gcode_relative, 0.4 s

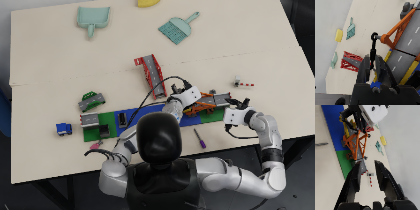R 276 -252 150, 74 51 -45, 61 -23 76, 27. L 375 -111 94, 77 -28 -57, -63 -44 -64, 11. Camera -355 48 1332, 48 -5 -87, -10 -100 0

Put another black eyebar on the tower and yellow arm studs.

T1 G91 G1 X0.0 Y0.0 Z0.0 A0.0 B0.0 C0.0 S27.2
T2 G91 G1 X-3.7 Y0.2 Z0.1 A0.0 B0.0 C0.0 S0.0
